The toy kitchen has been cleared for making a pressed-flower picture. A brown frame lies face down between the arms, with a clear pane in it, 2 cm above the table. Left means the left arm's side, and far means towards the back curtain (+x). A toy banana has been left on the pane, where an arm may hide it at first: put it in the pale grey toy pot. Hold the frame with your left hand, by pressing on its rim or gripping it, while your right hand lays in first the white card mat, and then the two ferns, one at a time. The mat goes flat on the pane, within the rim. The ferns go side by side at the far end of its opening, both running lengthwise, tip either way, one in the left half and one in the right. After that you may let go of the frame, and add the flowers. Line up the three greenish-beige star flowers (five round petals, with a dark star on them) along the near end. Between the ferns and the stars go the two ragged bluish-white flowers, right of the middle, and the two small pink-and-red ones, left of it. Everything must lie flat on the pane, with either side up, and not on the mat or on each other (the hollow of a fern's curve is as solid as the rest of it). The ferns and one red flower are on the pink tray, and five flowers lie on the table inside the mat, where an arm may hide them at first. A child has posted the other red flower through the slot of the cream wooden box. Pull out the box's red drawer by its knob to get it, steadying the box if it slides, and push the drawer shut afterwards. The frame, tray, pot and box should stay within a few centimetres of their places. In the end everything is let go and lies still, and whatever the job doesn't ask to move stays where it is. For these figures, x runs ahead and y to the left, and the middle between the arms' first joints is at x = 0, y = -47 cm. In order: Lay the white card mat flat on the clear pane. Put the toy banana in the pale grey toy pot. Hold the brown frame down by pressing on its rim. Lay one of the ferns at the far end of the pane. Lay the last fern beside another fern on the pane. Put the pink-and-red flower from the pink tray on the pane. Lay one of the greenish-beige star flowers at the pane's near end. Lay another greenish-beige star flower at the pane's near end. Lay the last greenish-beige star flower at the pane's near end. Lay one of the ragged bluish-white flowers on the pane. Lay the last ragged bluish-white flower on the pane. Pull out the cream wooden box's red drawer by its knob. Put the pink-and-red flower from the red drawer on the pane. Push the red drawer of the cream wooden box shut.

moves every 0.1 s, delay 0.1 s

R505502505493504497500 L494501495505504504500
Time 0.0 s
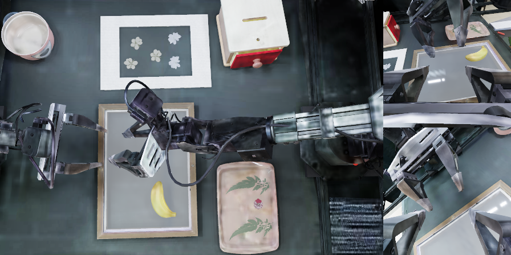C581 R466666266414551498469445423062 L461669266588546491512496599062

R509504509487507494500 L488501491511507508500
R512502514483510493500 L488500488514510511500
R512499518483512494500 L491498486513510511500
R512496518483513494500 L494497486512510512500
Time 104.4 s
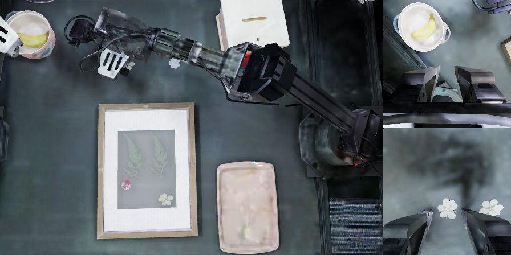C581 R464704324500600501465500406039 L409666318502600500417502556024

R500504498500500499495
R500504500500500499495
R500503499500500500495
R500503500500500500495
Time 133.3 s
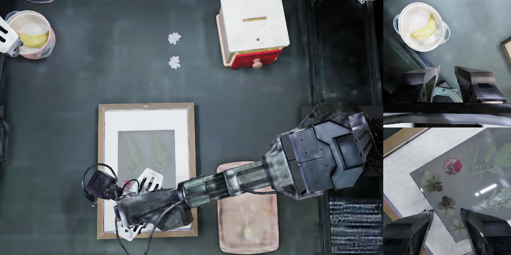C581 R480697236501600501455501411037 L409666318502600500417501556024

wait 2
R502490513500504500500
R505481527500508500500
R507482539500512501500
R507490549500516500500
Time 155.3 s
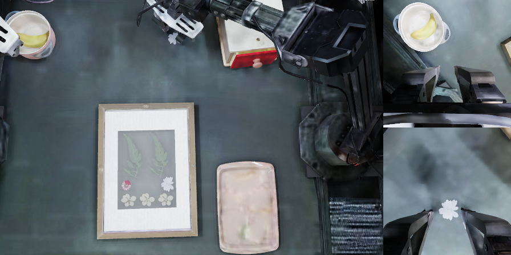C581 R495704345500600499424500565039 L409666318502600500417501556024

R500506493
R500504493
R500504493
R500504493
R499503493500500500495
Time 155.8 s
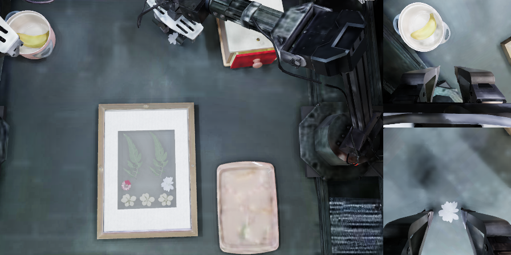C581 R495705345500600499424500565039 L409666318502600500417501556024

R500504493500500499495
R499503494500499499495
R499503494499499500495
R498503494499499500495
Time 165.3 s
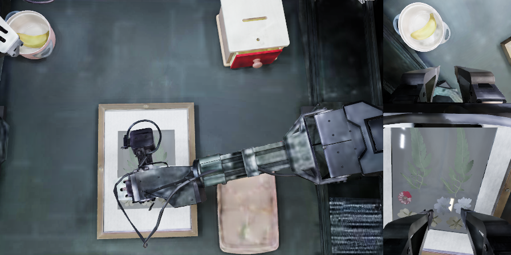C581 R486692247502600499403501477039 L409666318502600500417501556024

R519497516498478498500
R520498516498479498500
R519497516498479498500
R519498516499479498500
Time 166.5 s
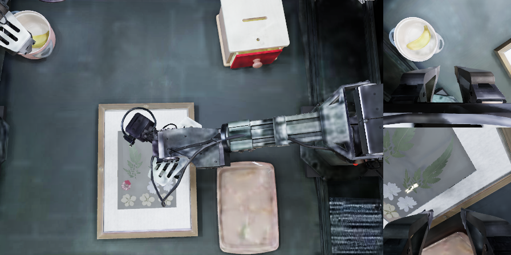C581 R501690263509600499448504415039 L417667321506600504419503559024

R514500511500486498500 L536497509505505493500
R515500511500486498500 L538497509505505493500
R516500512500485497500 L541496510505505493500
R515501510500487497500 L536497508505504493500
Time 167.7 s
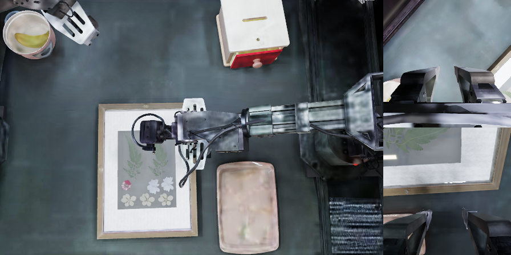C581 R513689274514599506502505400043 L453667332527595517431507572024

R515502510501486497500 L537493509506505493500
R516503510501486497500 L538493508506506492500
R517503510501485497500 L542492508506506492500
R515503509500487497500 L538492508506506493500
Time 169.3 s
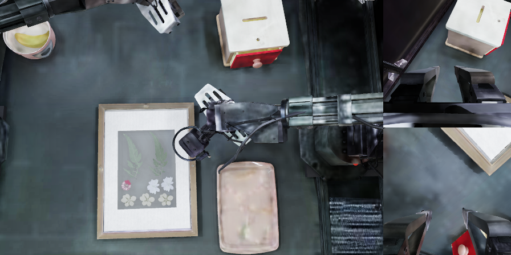C581 R529688290513596524569508428043 L501668346556578527451505587024

R517505510502486496500 L538485506506505491500
R518505511502484496500 L542483507506506490500
R517505509502486496500 L537483506506505491500
R518505510502486496500 L538484506506505491500
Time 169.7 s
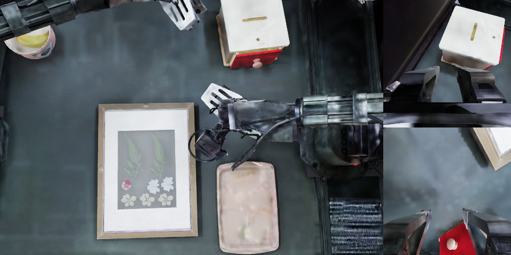C581 R533687294509595529582509443043 L514668350563573528456504590024

R520506511503483495500 L541485507506505491500
R517506509502487496500 L533484504504504492500
R518506510502486495500 L530488503503503494500
R520506512503482495500 L529492506503502495500
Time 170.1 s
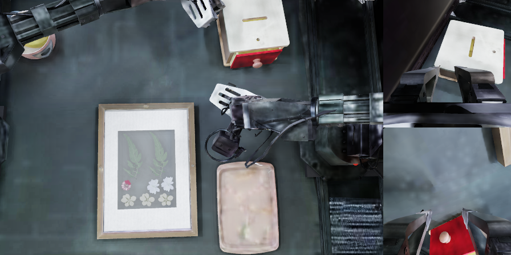C581 R537687297506594534591509460043 L525669353568568528460502592024

R523507514503479494500 L529497506503502496500
R522507513503480494500 L526496505502501496500
R518507509502487495500 L520490501502501496500
R517508508502488495500 L512483499502501496500
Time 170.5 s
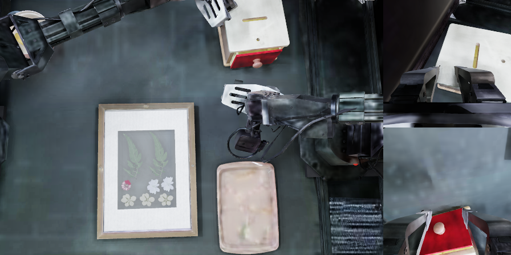C581 R542686302499592538598508483043 L533675356569567528461501592024

R517508508502487495500 L507479498502500496500
R517508508501487495500 L505478498501500496500
R514508505500492496500 L504479497501500497500
R512508504500493496500 L505479497501501496500
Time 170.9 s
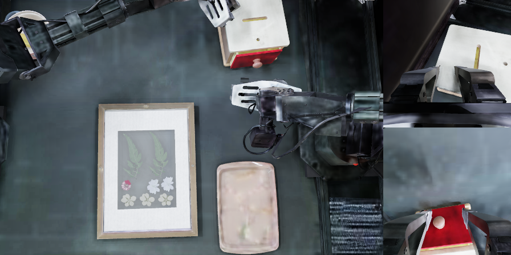C581 R545686306495591541600507498043 L534676357569567528461501592024

R512508503501493495500 L505479497501501496500
R513509504501492495500 L504480497501500496500
R514509504500492495500 L503482499502500497500
R514509505500492495500 L502484499
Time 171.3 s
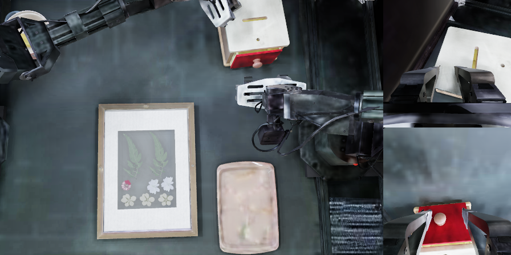C581 R547686308492590542600505507043 L535674356570566528461502592024

R512509503500494495500 L501488500
R510510500500497496500 L500491500
R508509499499499496500 L499496501
R507510498499499496500
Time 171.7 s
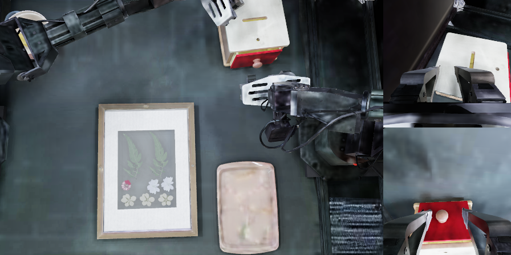C581 R549686309490590543599505513043 L535671356571564529462501592024

R507510498499500496500
R507510498499500496500 L499503499
R505508498499500497500 L499503499
R504505499
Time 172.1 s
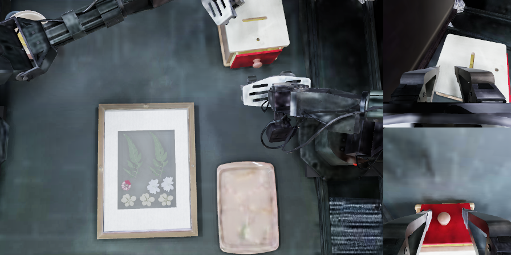C581 R550687309492590543599503514043 L535670356571564529462501592024

R502502499
hold
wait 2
R500504510 L500506501
R498506519 L500510501
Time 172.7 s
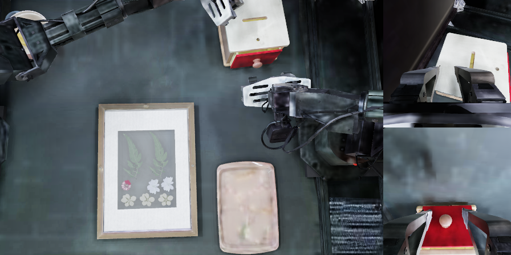C581 R550688309493590542599502514043 L535671356571564529462501592024

R499505518 L500508500
R497503517 L500509500
R496502515 L500510500
R495501515 L500510500
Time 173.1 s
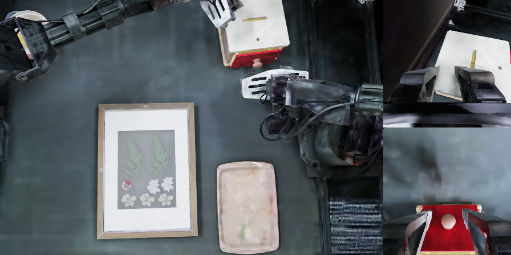C581 R551691314494591541599501513043 L535673356571564529461501592024

R494500514 L500510500
R494498510 L500508500
R495498509 L500508500
R495499509 L500511500
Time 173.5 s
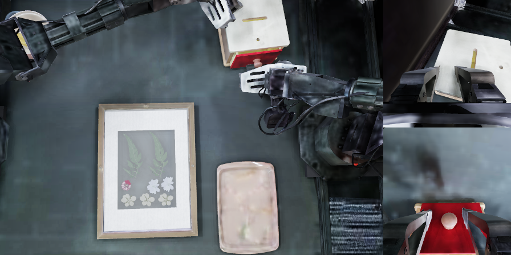C581 R551693318494591541599501513043 L535674356572563529461501592024

R495500511 L500510500
R495500511 L500512500
R494499509 L499512500
R494497506 L499511500
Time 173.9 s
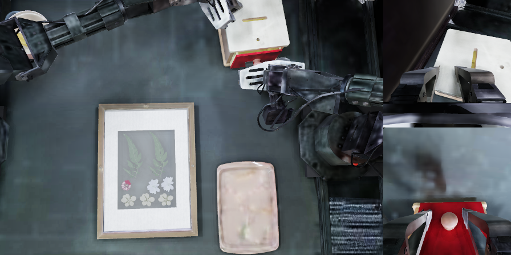C581 R550694320494591541599501513043 L535675356572563529461501592024

R495496504 L499510500
R496495504501499501492 L500509500
R496495504501500501492 L500508500
R497496503501500501484 L500509500
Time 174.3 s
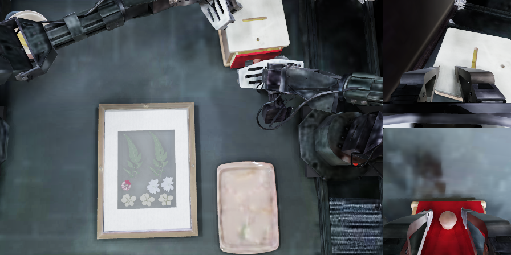C581 R549694321494591541599501514038 L535675356572563529461501592024

R499498501500500500484 L500508500
R500499500500500500484 L500507501
R499499501500500500485 L499508500
R499499500500500500486 L500507500
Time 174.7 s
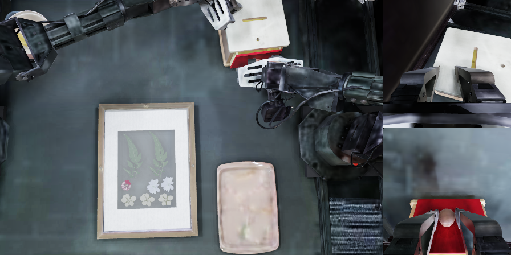C581 R549694321493591542599501514022 L535676356572563529462501592024

R499499500500500500492 L500507500
R499499500500500501492 L499506500
R499499500500500500492 L499506500
L499505500
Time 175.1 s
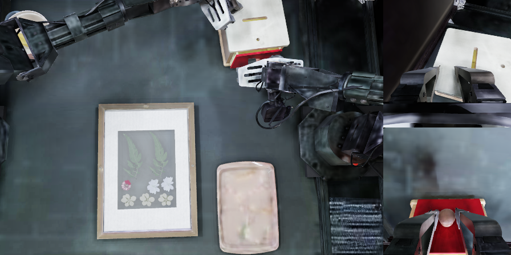C581 R549694321493591542599501514022 L536676356572563529462501592024

L499505500
L498506500
L499506499
L499505500
L499504499
L498506500
L499506499
L499505499
L499504499
L499505499
L499506499
L499504499
L499504500
L499504499
L499504499
L499506500
L499505499
L499504500
L499504499
L499505499
L499504500
L499505499
L498505500
L499505499
L499504499
L499504500
L499504499
L499505500
L499505499
R501501492 L499507499
R502501485 L499510499
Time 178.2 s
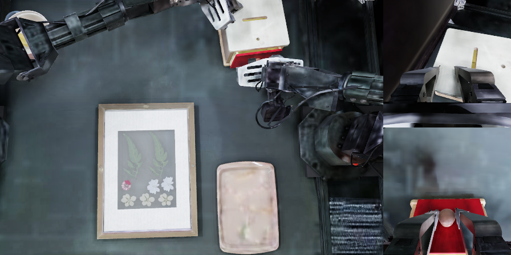C581 R549693321494591542599501513022 L536675356572563529462501592024

R503501473 L499510499
R505501464 L498509499
R505502473 L498509498
R505503475 L498509498
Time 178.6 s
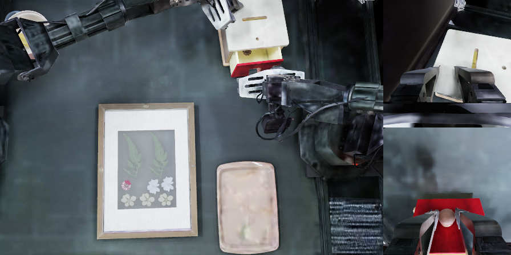C581 R549693313493590542599501512022 L536675356573562530462501592024

R506503476 L498508498
R506503474 L498508498
R506504482 L498509498
R506504485 L498509498
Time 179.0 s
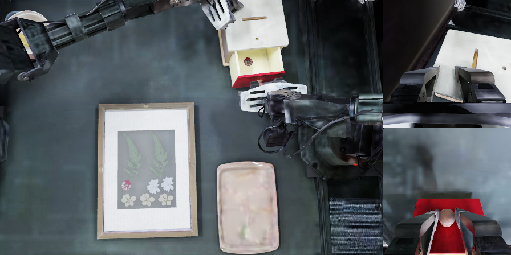C581 R550692306493590542599502513022 L536675356573562530462501592024

R506504486 L498508498
R507504485 L498509498
R506504486 L497509498
R506504487 L497508498
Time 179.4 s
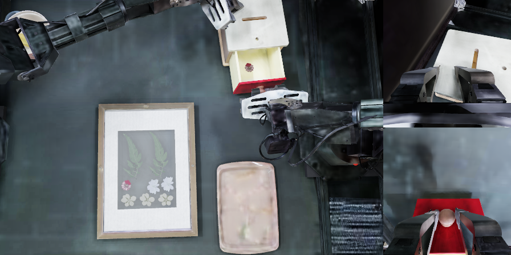C581 R550692302493590543599502513022 L536675356573562530462501592024

R506504488 L498508498
R506504489 L498508498
R506504490 L497508499
R506504493 L497508499
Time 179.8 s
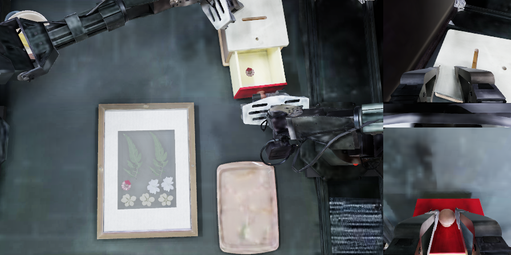C581 R551692299493590543599502513022 L536675356573562530462501592024

R506504496 L497509498
R505504497 L498508498
R505504497 L498508498
R506504497 L497509498
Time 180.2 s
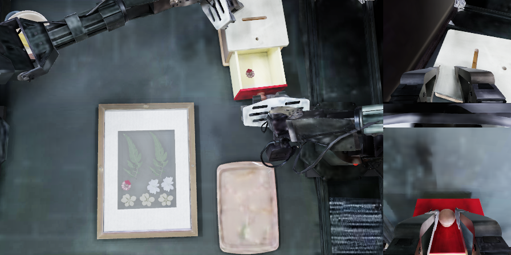C581 R551692299493590542599502513022 L536675356573562530462501592024

R505504498 L498509498
R504503499 L497508499
R503502499 L497508499
R503502500 L497508500
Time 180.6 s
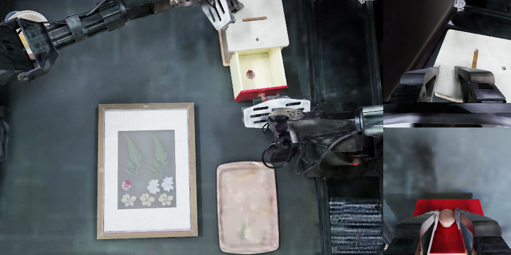C581 R552693298493590542599501514022 L536675356573562530462501592024

L497508499
L497507501
L497507499
L497508499
R500500500500500501514 L497508500
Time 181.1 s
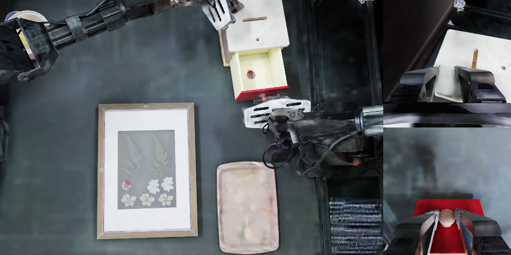C581 R552693298493590542599501514022 L536675356573562530462501592024

R500500500500500501514 L497507500
R500500501500500500509 L497508501
L497507501
R498499501 L496509501
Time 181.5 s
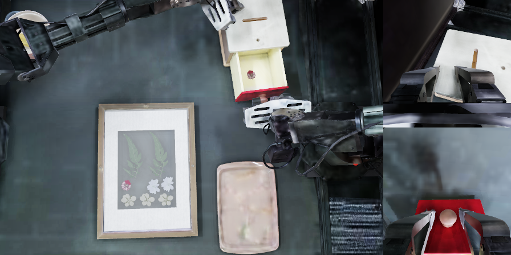C581 R553694298494591542599501513034 L536675356573562530462501592024

L497509500
R499479498495500500500 L497507501
R500459496489500499500 L497507501
R499448499485503500500 L496508501
R498447502483504500500 L496508501
R495464516484503500500 L497508500
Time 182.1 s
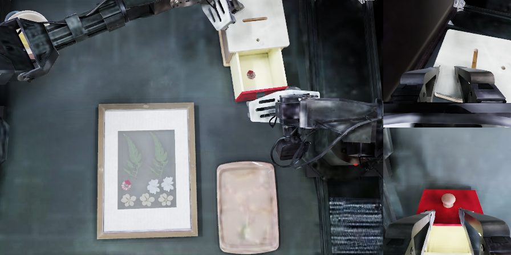C581 R553681297496595530599500515034 L536675356573562530462501592024

R492481527485502500500 L497507501
R492492531487503500500 L497508501
R494496520492503501500 L497508501
R494497516494502501500 L497508500
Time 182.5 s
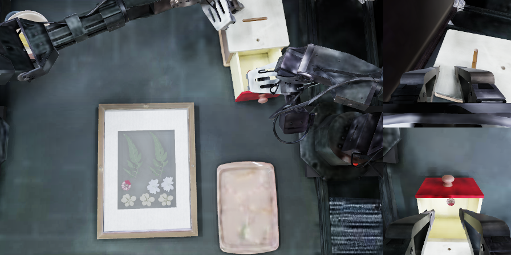C581 R551675305499599513599500513034 L536675356573562530462501592024

R492497515495500501500 L496508500
R494497518495501501500 L496508501
R495497515495501501500 L497506500
R495497513496501501500 L497507501
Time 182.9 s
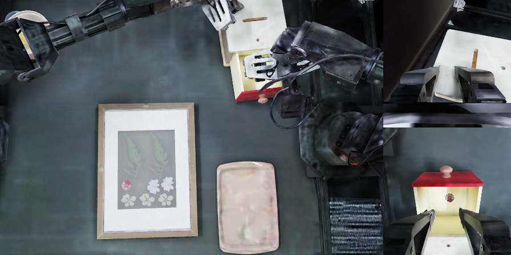C581 R550675310499600507599500513034 L536675356573562530462501592024

R495497511497501501500 L497508500
R495496510 L497508501
R496497510498501501500 L497507501
R496497510497500501500 L497507501
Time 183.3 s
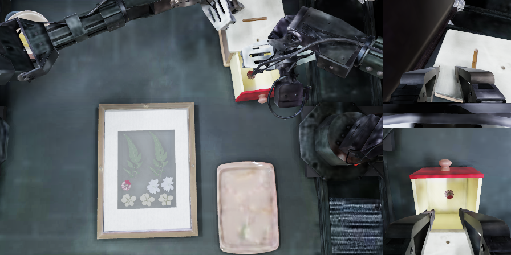C581 R549675313500600503599500512034 L536675356573562530462501592024

R496497508 L497507501
R496496505 L496508501
R497496503 L496508501
R498496502 L497507500
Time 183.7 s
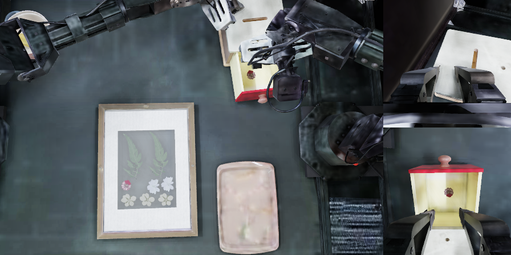C581 R549675315500600500599500513034 L536675356573562530462501592024

R497497502 L497508501
R497496502 L497508501
R497497502 L497507501
R498497502 L496508501
R499498501 L496508500
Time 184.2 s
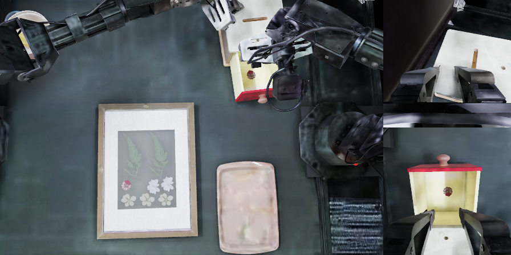C581 R548675316499600500599501512034 L536675356573562530462501592024

L497507501
L497508501
L497507501
L497508500
L496509500
L496508501
R500511502 L497508500
R500523503 L497506501
R502534501 L497508501
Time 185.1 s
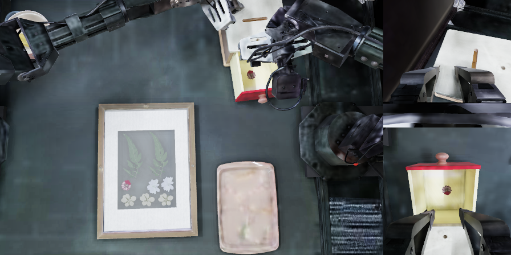C581 R547676317498600501599501512034 L536675356573562530462501592024

R503538499 L497507501
R503539497 L496508501
R504537497 L496508500
R504527497 L497507501
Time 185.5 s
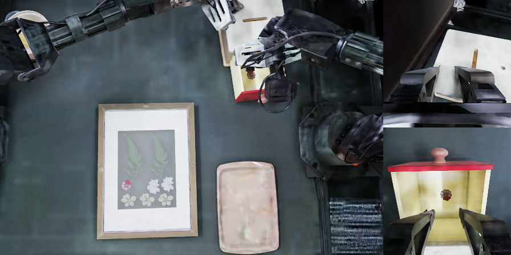C581 R547687317498600501599502512034 L536675356573562530462501592024

R504523496 L497508501
R504521496 L497507501
R504521496 L496508500
R504517495 L496508500
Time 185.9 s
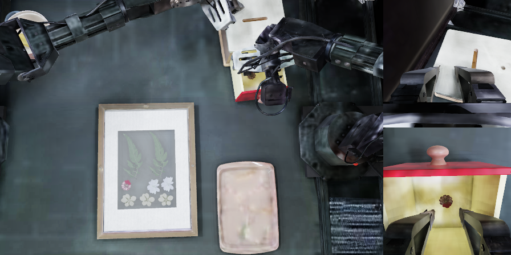C581 R547694317498600501599502512034 L536675356573562530462501592024

R504515496 L497508500
R505511496 L497508501
R504510495 L497508501
R504511495 L497507501
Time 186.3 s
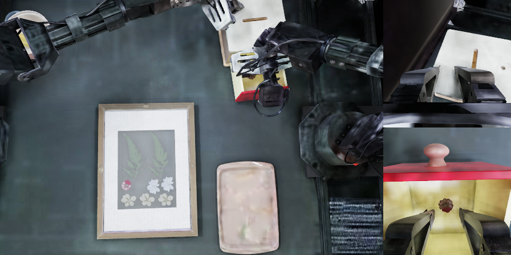C581 R547698318498600501599502512034 L536675356573562530462501592024

R504513495 L496509500
R504512495 L496508500
R504509495 L497508501
R504506495 L497508500
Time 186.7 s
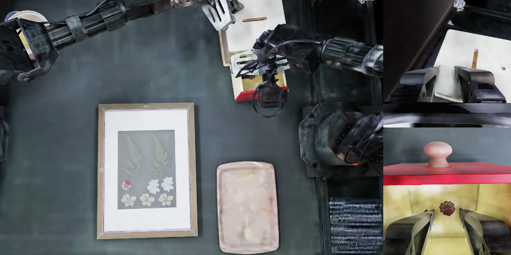C581 R547700318498600501599502512034 L536675356573562530462501592024

R504505494 L497508501
R504504495 L497508501
R503503496499499499495 L497508500
R503503496499499499495 L496508501
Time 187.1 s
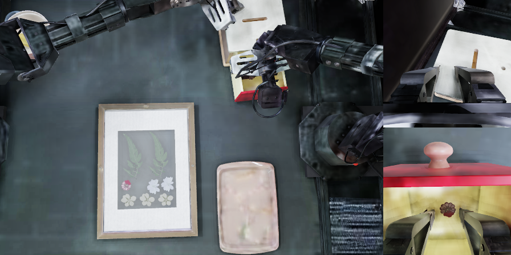C581 R547701317498600501599502512033 L536675356573562530462501592024

R503503496499499499495 L496509501
R503503496499500499495 L497508500
R502503496499500499495 L497507501
R501503496499500500495 L497508501
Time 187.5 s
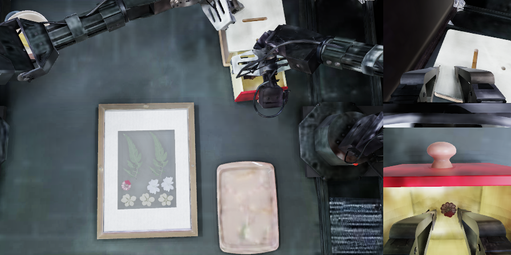C581 R548701318499600501599501512028 L536675356573562530462501592024

R501503496499500500495 L497508501
R501503496499500500495 L496509501
R500503496499500500495 L496508501
R499503496499499500495 L497508501
